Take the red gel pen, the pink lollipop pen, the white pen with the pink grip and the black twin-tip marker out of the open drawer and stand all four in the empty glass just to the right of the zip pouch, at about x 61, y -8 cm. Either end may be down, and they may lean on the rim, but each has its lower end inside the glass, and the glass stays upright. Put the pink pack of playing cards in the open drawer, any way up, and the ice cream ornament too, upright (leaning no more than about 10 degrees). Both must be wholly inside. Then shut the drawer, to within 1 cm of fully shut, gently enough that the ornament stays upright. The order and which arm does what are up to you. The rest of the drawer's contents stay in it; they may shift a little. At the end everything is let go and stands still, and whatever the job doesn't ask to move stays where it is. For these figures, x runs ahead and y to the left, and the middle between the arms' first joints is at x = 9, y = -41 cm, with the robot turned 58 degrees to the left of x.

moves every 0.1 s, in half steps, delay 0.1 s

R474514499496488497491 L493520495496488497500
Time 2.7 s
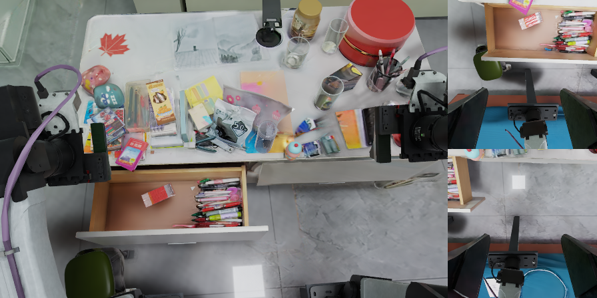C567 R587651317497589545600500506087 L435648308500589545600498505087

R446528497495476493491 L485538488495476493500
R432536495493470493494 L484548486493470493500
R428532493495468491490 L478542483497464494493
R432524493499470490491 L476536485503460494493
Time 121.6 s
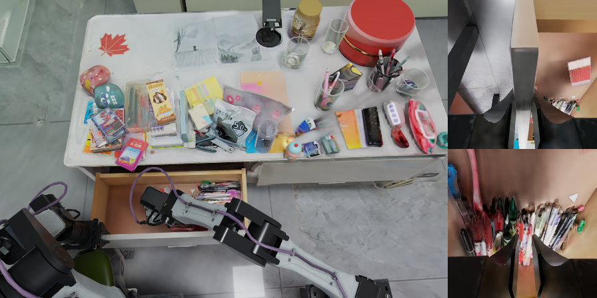C567 R478767312500599517487483598016 L413745287500600503498497600017

R515524492497500494500 L502500488
R511518493 L502500488
R504510497 L502500488
L502500488
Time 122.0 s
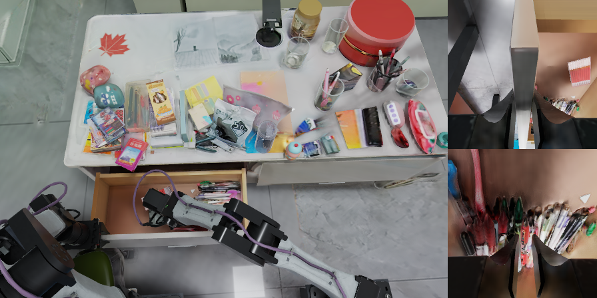C567 R480770310503599515487485598016 L413745287500600503498497600017

R496494501 L502500488
R496494501 L502500488
R496494501 L502500488
R496494501 L502500488
R496494501 L502500488
R494494501 L502500488
R494494501 L502500488
R494494501 L502500488
R494496501 L502500488
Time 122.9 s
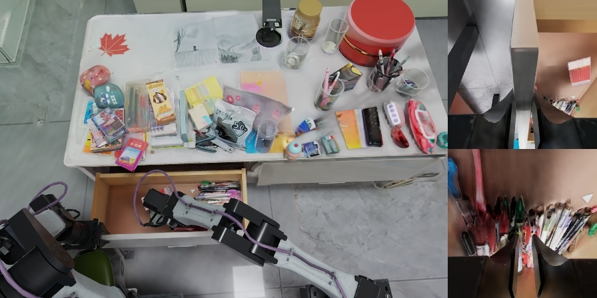C567 R481770310504599515487486598016 L413745287500600503498497600017

R496498501 L502500488
R496498501 L502500488
L502500488
L502500488
L502500488
R502508500 L502500488
R502516502 L502500488
R502520502 L502500488
R503526504 L502500488
R501530504 L502500488
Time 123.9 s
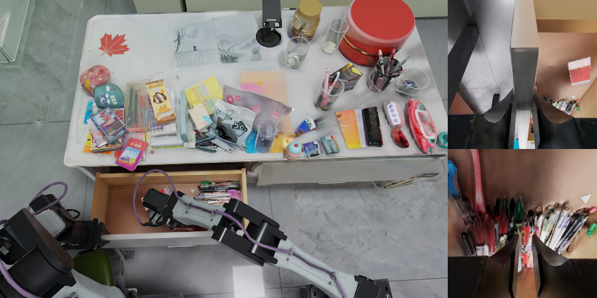C567 R480770310503599515487485598016 L413745287500600503498497600017

R499526506 L502500488
R497526510 L502500488
R496526512 L502500488
R494524511 L502500488
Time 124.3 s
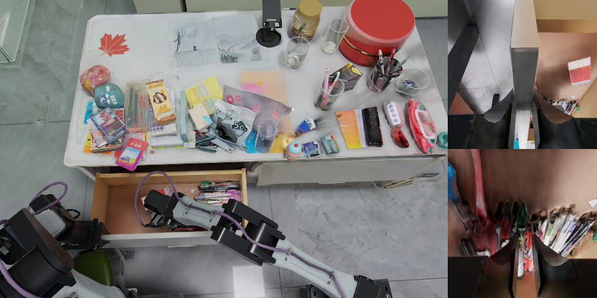C567 R481773310505599514487486598016 L413745287500600503498497600017

R497522510 L502500488
R499520508 L502500488
R499520508 L502500488
R499520508 L502500488
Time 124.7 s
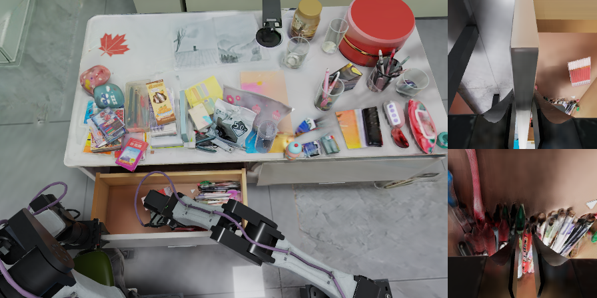C567 R481774311505599515487486598016 L413745287500600503498497600017

R499518506 L502500488
R504516503 L502500488
R506510501 L502500488
R506510501 L502500488
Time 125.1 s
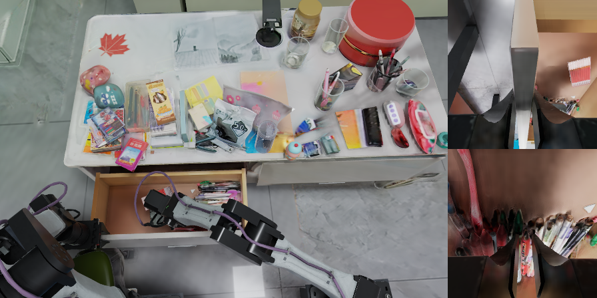C567 R480775311503599516487485598016 L413745287500600503498497600017

R508510501 L502500488
R508510501 L502500488
R508510499 L502500488
R508510499498498500484 L502500488
R508510499498498500484 L502500488
R508510497498500498490 L502500488
R508510497498500498491 L502500488
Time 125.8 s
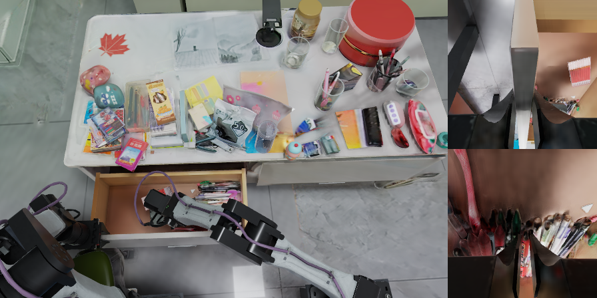C567 R480775312503599517487484598010 L413745287500600503498497600017

R508510497498500498491 L502500488
R508510497 L502500488
R508510497 L502500488
R508510497 L502500488
R508510497 L502500488
R508510497 L502500488
R508510497 L502500488
R508510497 L502500488
R508510497 L502500488
R508510497 L502500488
R508510497 L502500488
R508510497 L502500488
R508510497 L502500488
R508510497 L502500488
R504500499 L502500488
R500490500 L502500488
R500478500 L502500488
R498464500 L502500488
R494440501 L502500488
R492416501 L502500488
R488378500 L502500488
R486342498498502500491 L502500488
R482346498 L502500488
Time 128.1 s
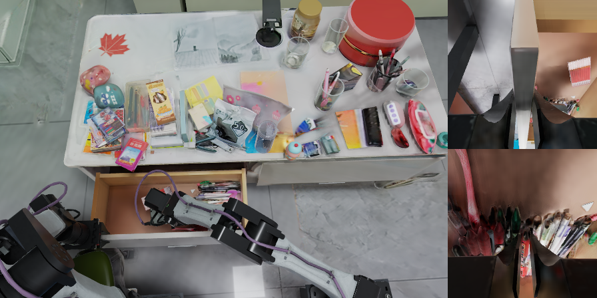C567 R481773312505599515487486598010 L413745287500600503498497600017

R478322495497502508491 L502500488
R474350497499502510491 L502500488
R487332490495504509491 L502500488
R504320484491506507491 L502500488
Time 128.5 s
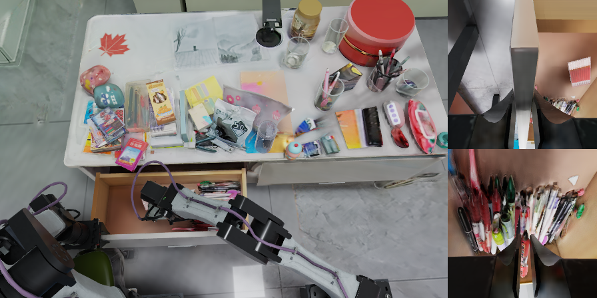C567 R481760313505599513488487598010 L413745287500600503498497600017

R507344481493506505491 L502500488
R517330476491508505491 L502500488
R528324469487508504491 L502500488
R527352467488508502491 L502500488
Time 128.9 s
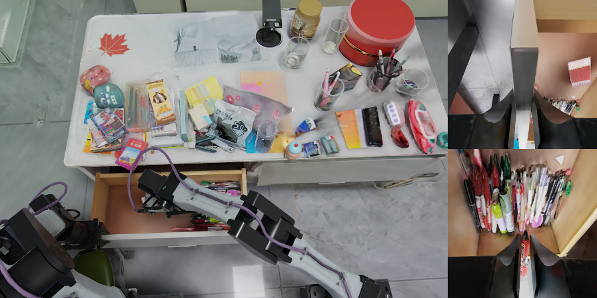C567 R483745313503599510490491599010 L413745287500600503498497600017

R530336468487510504491 L502500488
R535326464485510504491 L502500488
R529348465487508504491 L502500488
R529328467489510507491 L502500488
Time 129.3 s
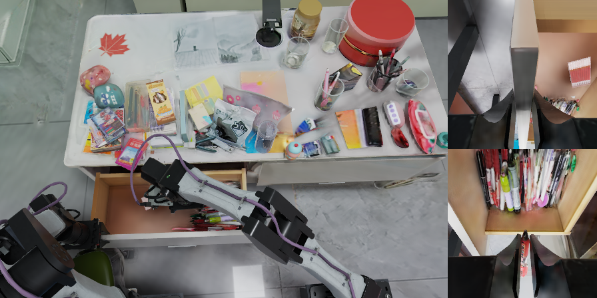C567 R487734312504600503493497600010 L413745287500600503498497600017

R514356470493508507491 L502500488
R508378471495506507491 L502500488
R504402472499504506491 L502500488
R504414472499504506491 L502500488
